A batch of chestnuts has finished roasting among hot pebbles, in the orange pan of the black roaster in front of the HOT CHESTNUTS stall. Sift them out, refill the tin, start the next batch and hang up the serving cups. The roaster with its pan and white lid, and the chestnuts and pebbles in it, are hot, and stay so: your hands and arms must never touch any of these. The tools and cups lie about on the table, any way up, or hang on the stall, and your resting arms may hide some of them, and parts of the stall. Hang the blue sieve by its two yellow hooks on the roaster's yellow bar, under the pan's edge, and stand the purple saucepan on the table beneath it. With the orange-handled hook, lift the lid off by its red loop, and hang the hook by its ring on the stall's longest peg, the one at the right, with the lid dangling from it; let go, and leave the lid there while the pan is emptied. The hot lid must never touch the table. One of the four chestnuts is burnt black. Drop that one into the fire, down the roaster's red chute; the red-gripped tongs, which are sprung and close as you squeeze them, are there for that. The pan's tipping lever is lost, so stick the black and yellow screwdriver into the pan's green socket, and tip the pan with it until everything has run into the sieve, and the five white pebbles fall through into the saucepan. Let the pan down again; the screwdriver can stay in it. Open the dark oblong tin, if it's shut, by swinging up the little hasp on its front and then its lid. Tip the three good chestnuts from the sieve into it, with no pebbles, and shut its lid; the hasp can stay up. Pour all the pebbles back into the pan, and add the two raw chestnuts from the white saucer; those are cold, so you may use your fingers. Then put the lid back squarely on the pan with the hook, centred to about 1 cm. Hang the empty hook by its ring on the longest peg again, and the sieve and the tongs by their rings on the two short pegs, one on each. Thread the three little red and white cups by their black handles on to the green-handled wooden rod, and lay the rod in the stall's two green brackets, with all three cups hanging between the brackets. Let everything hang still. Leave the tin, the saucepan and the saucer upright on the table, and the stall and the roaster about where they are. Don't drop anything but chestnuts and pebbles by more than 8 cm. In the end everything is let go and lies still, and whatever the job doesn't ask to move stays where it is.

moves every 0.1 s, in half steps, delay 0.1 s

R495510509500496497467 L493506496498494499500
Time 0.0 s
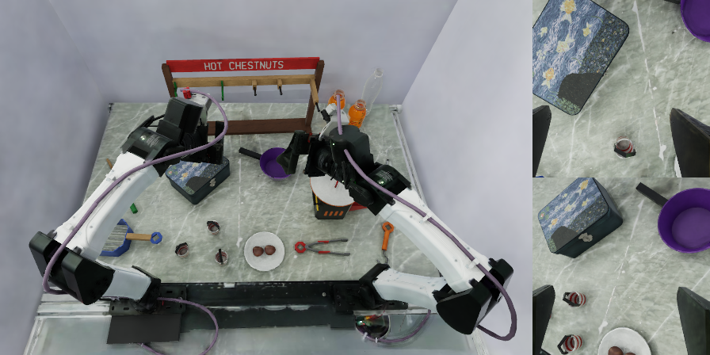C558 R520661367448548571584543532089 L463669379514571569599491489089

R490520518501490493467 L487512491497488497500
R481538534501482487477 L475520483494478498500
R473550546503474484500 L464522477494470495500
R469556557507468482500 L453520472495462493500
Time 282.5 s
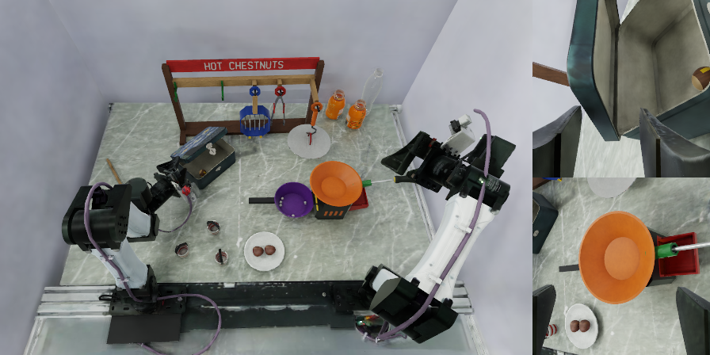C558 R584659361466556576583556496088 L443706390554507584543583466042

L500496500
L500494500
L500496500
L500494500
L500496500
L500496500
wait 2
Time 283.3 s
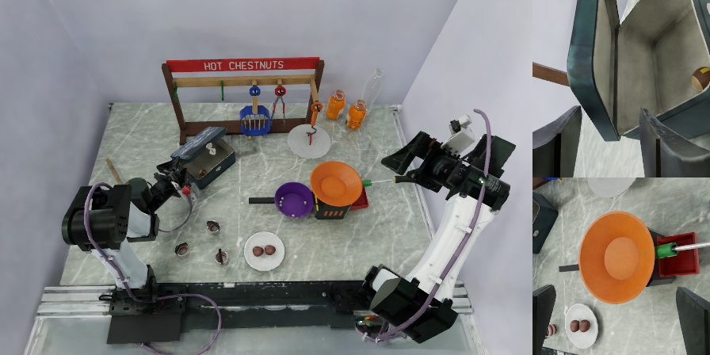C558 R584659361466556576583556496088 L443706390554507584543584466042

L492516482490502499460
L484536467476502500460
L484526467472502502472
L487518475470502503486
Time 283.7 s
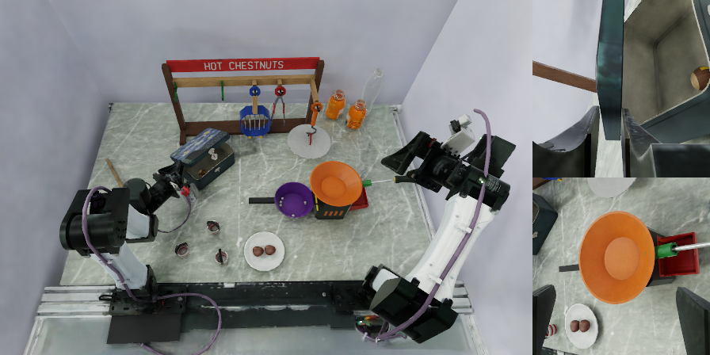C558 R584659361466556576583556496088 L442705388554508584543583465015

L493514483469504505486
L495512490469504505488
L492500501471504506500
L490488505472504508500
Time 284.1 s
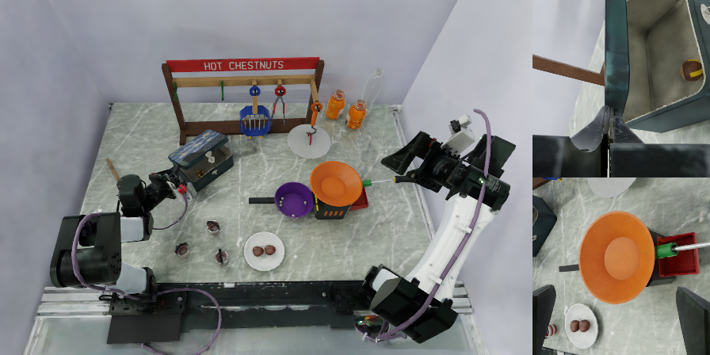C558 R584659361466556576583556496088 L440703386554518582541580456000

L486486509472500510500
L485486511473498513500
L497496519470498516500
L512502526469498521500
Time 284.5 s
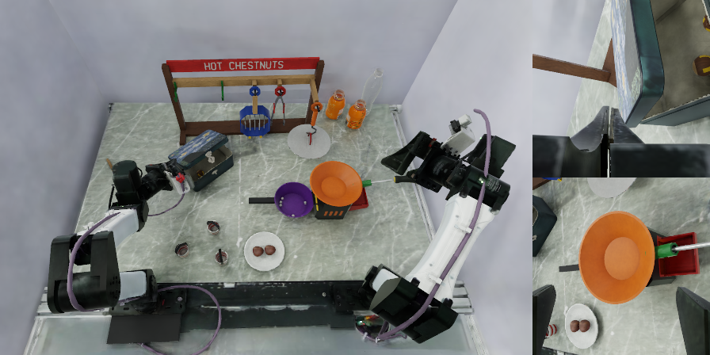C558 R584659361466556576583556496088 L439698388552526581537578450000

L525496535477500520500
L537490540483502520500
L527512526487500515500
L524528513491498511500
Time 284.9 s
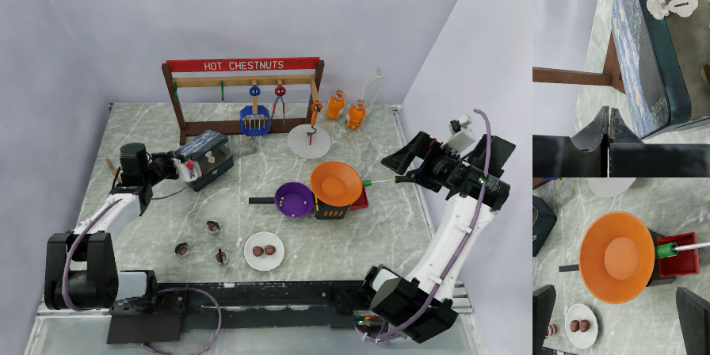C558 R584659361466556576583556496088 L444694393551536578530577444000

L517542499493498508500
L518548492495498503500
L517558486
L517558486
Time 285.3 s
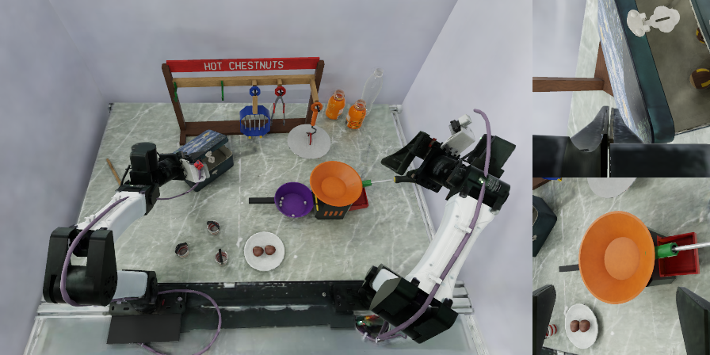C558 R584659361466556576583556496088 L448698392550541577527577442000

L517546493
L511538499
L507532504
L506532505
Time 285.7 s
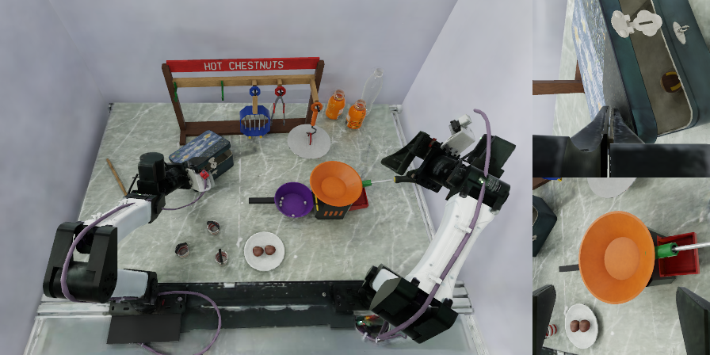C558 R584659361466556576583556496088 L451705390549542576527576441000

L506534502
L506534502
L506526502
L506522502
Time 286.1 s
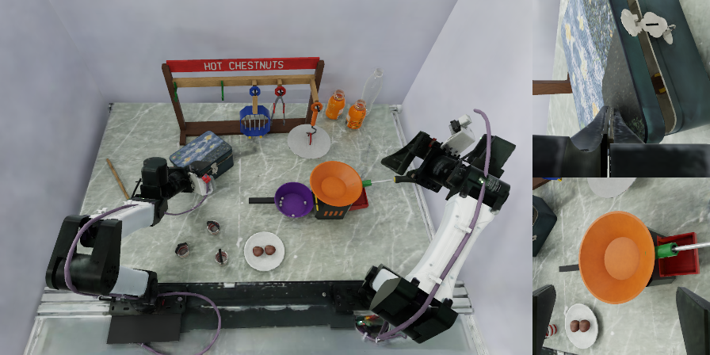C558 R584659361466556576583556496088 L451709389549542577527576441000

L504520501498500499500
L504524498
L504530498496502499500
L504532495493502499500
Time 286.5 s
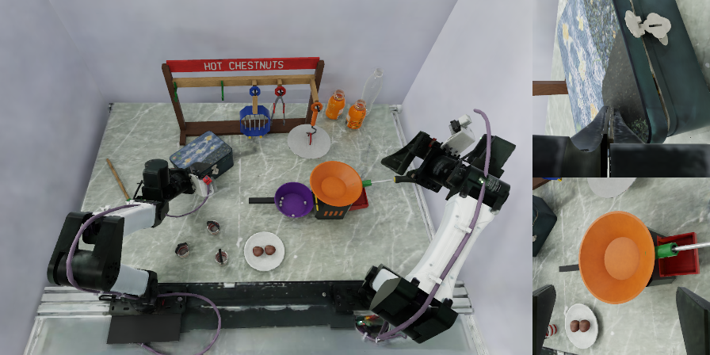C558 R584659361466556576583556496088 L451711389549541577527577442000

L504528495493502499500
L505520497
L504516498
L505518497
